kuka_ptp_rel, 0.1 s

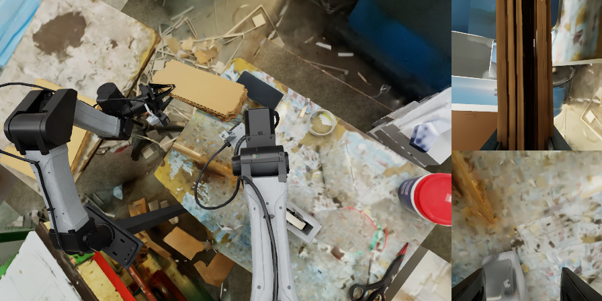R joints 34 136 113 -61 -5 -38, 392 11 180, 4 12 -99, 95 -31 -1, 55. L joints 30 153 59 69 60 97, 458 365 87, 83 -52 -21, -30 -11 -95, 26. Camera 361 -26 807, 2 19 -98, 51 -85 -15

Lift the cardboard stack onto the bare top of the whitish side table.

R: GRIP(55.5)
L: PTP_REL {A1 0.06, A2 0.04, A3 0.14, A4 0.05, A5 0.22, A6 -0.07}
L: GRIP(0.0)
